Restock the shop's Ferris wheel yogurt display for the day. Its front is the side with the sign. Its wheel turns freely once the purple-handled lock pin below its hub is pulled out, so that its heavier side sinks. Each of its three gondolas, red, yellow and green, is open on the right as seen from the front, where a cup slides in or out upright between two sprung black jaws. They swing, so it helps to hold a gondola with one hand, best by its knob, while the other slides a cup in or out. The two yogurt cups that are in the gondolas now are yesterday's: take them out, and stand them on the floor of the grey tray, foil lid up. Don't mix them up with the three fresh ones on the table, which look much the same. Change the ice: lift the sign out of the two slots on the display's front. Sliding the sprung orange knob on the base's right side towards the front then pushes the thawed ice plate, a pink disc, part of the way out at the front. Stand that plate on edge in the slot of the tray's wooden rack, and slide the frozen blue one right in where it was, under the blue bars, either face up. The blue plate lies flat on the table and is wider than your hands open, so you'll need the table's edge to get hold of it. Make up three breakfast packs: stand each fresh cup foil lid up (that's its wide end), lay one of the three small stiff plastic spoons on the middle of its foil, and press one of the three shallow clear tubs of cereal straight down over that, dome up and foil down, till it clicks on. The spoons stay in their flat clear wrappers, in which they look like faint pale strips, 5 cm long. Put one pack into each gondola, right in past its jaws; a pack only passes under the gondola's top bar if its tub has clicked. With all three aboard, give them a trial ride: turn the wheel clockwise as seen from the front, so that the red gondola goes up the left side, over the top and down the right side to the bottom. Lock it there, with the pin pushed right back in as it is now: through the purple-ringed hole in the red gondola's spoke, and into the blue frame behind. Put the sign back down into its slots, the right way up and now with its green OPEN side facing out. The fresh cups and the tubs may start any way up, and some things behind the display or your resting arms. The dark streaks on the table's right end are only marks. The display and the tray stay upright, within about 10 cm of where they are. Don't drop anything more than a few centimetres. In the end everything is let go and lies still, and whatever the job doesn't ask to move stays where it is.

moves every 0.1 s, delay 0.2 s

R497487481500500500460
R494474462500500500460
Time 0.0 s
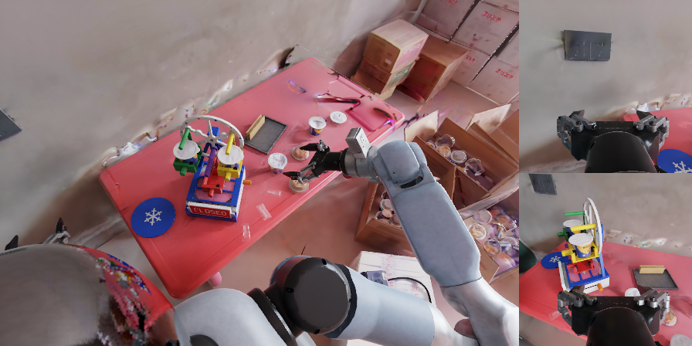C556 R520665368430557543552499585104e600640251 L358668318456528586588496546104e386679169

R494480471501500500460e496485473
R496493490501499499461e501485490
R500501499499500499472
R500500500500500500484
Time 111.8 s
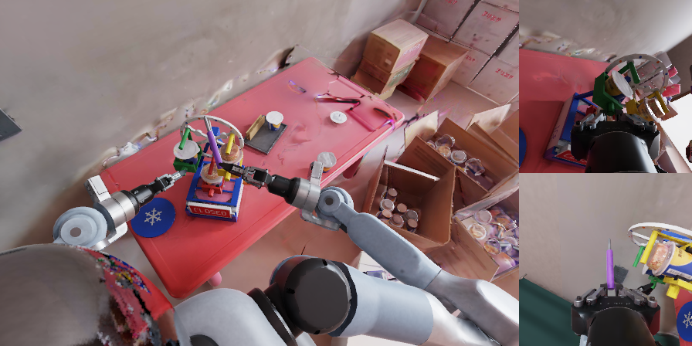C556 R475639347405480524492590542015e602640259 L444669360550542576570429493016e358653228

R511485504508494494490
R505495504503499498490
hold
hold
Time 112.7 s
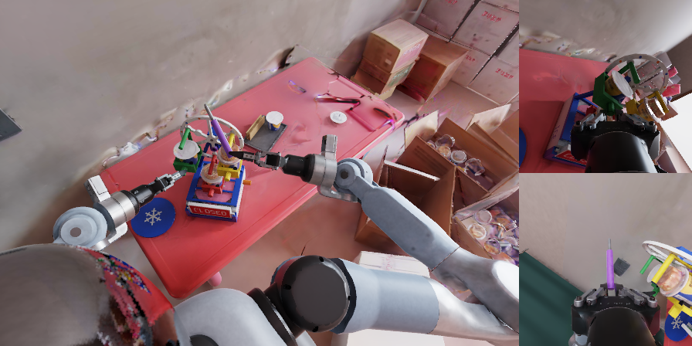C556 R482634351402489514498583556015e604632265 L444669360550542576570429493016e358653228

R548550564511514480490e500504511
R537532545507509487490e500503508
R517511520503504495490e500502504
R504501505
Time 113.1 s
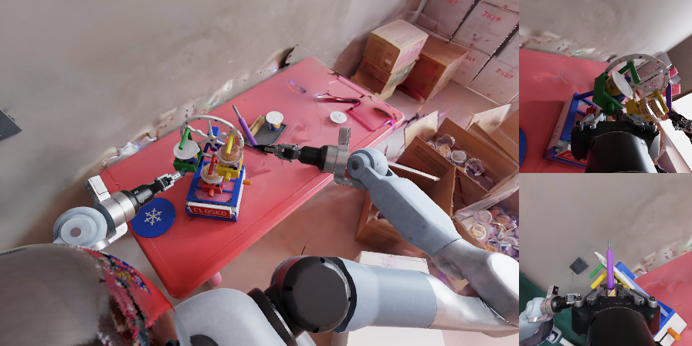C556 R497654374405511530529569566015e604633269 L444669360550542576570429493016e358653228

hold
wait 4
R500504501501500498490e500500502
R500519504501499493490e500500507
R502538508502498487490e500501513
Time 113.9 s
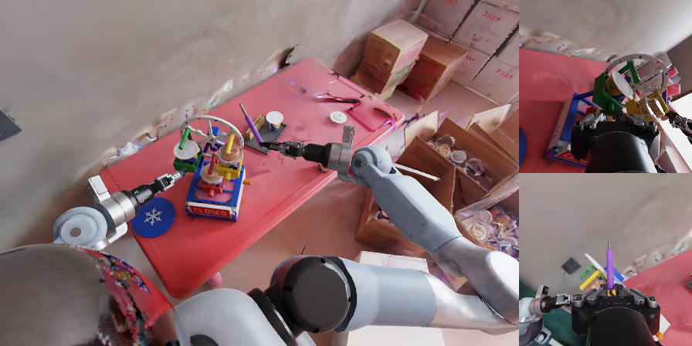C556 R500656377406514533533567567015e604634270 L444669360550542576570429493016e358653228

R506556512503498481490e499501519
R512567516504498477490e499500522
R518573518505497474490e498499525
R525574520506496471490e498498527
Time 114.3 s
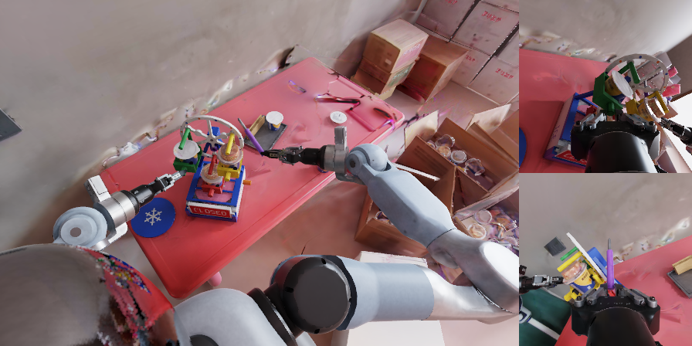C556 R501673380411532531544554571015e604634275 L444669360550542576570429493016e358653228

R532570522507496471490e497497527
R535561523507496472490e496497526
R537552523507496474490e496497523
R534540521506496478490e496497520
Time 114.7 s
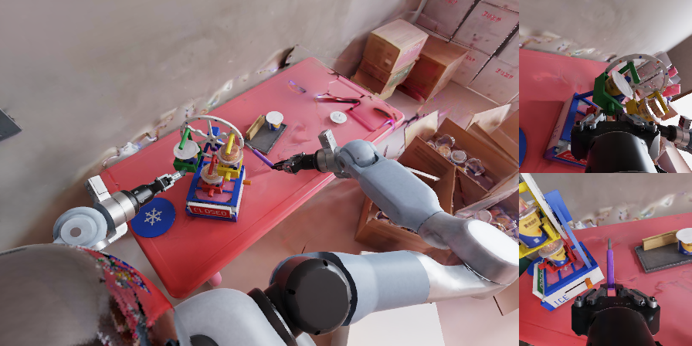C556 R512702388429563531557525579015e603633285 L444669360550542576570429493016e358653228

R528529517505497484490e497497515
R518516511503498490490e498498510
R508507504501499496490e499499505
R502502501
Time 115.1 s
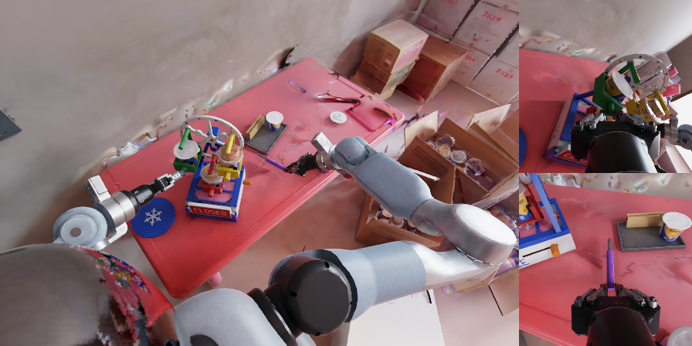C556 R524717396447578534556501583015e602632292 L444669360550542576570429493016e358653228

hold
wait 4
R500503500 L504495501
R500506500 L508490500
R500507501 L511486500
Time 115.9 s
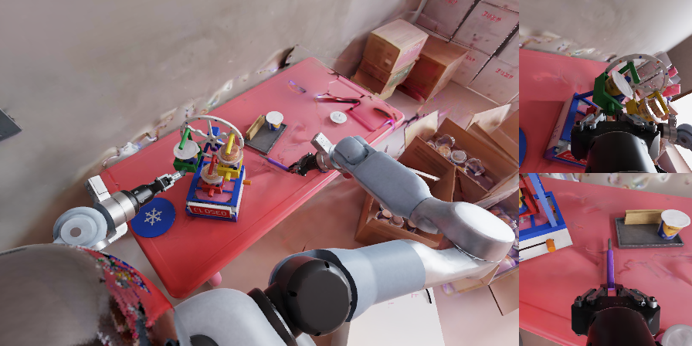C556 R525718396448578534555500583015e601632293 L444669360550542576570429493016e358653229

R500507501 L512486499
R500504501e500492506 L509490500
R501504500e500491506 L510491499
R502505499 L512492499
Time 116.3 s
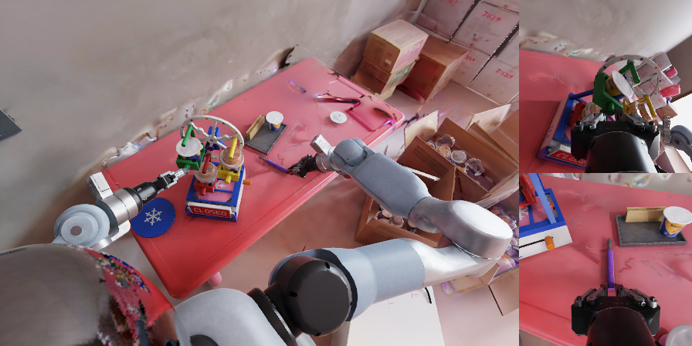C556 R525720396448578535555500583015e601631294 L447665360549542576570429493016e358652231

R503506499 L514491499
R503506499 L514492499
R503507498 L510494499
R504507498499501499519 L510496499
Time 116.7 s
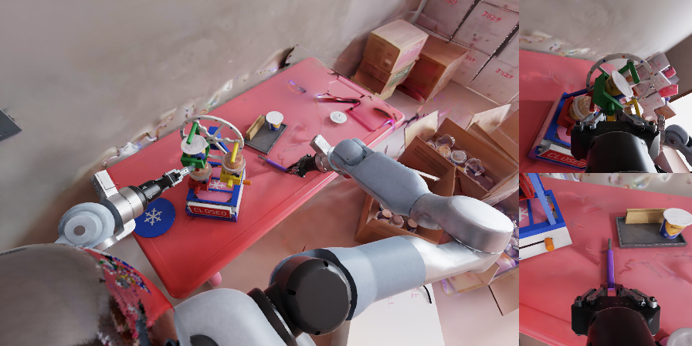C556 R524720397447578535555500583015e601629295 L452662359550542576570429493016e359652234

R504507497499501499519 L512497499
R504506497499501499516e500494503 L515497499
R502501499499500499505e500493504 L515498498
R501502499 L510499499
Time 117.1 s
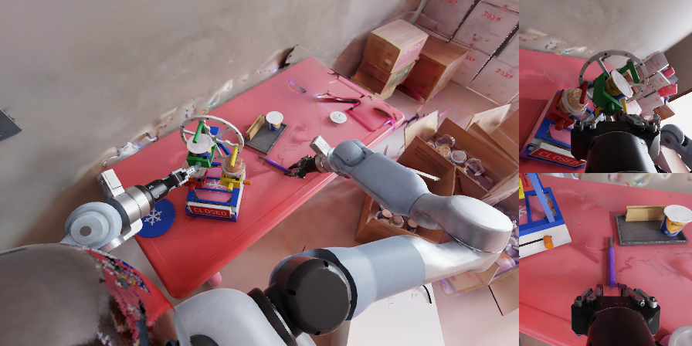C556 R525722397448578535556500583030e601629296 L456660359550541576570429493016e360652237

R501501499 L504500500
R502501499
R502495499
R501489499
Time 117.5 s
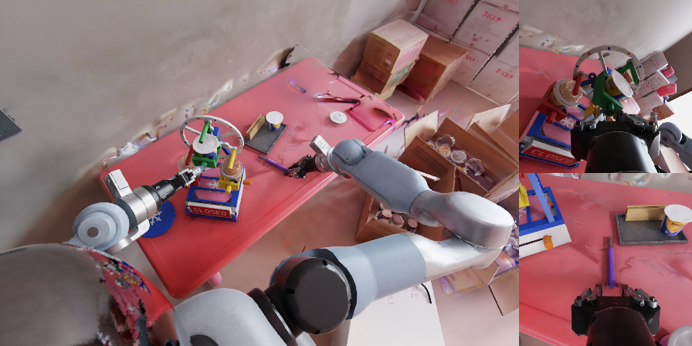C556 R525722397448578534555500583033e601627296 L460660358550541576570429493016e361653239

R499485500
R499484500
R500488500e502493497
R500489500501500500537e502491498
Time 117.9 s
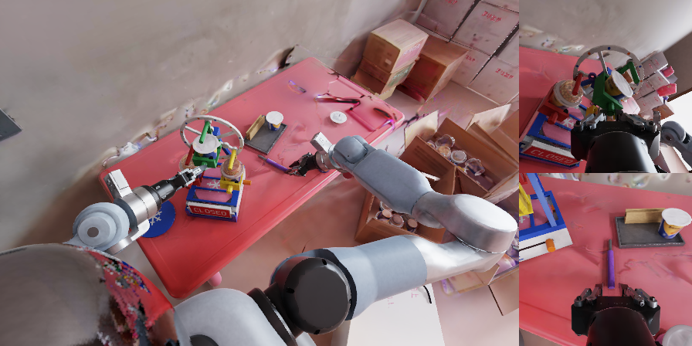C556 R525718396449579534556501583033e602627295 L460660358550541576570429493016e361653239

R500490500501500500537
R500488500500500500527
R500489500500500500509
R500490501
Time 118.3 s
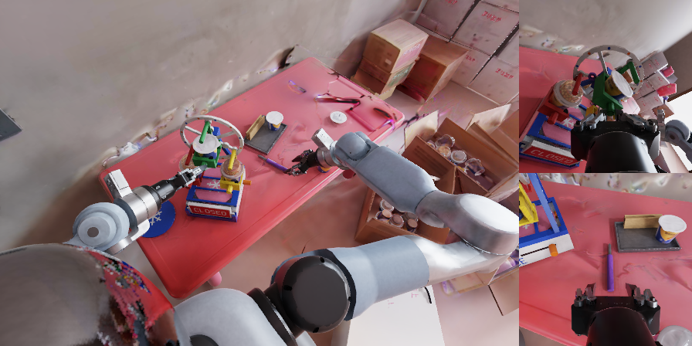C556 R525713397448579534556500583064e602625294 L460660358550541576570429493016e361653239

R500492499
R500494499e501491501
R500494500e501489502
R500495500
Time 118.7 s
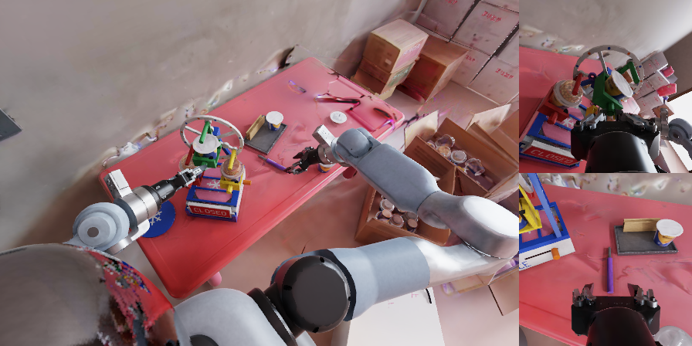C556 R525710397448578534556500583069e602625293 L460660358550541576570429493016e361653239

R500494500
R499494499
R500495500
R500495500e500492501
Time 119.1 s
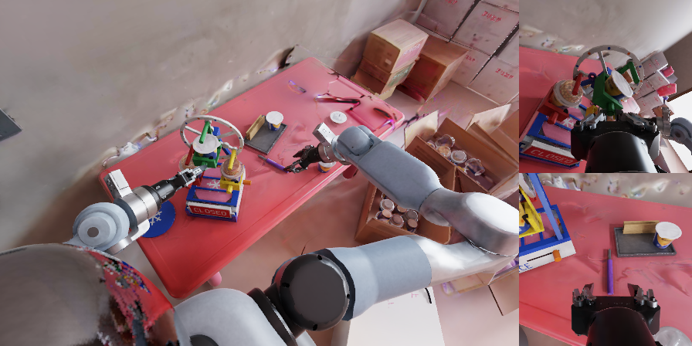C556 R525708397448578534556500583069e603622293 L460660358550541576570429493016e361653239

R501495500e500490501
R500495500
R500495500
R500494500
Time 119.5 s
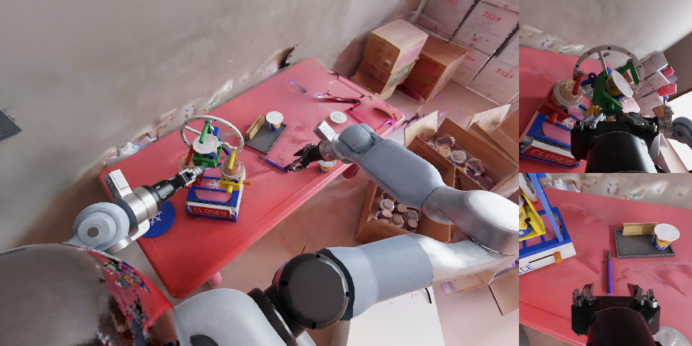C556 R526706397448578534556500583069e603621293 L460660358550541576570429493016e361653239

R500494499
R500494499e500492500
R500496499e500490501
hold
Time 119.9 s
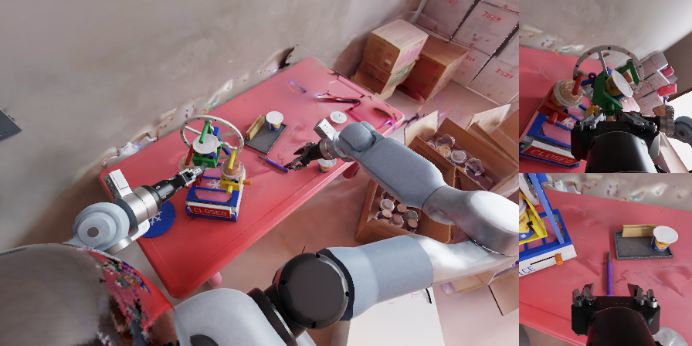C556 R525704397448578534556500583069e603620293 L460660358550541576570429493016e361653239

hold
hold
hold
hold
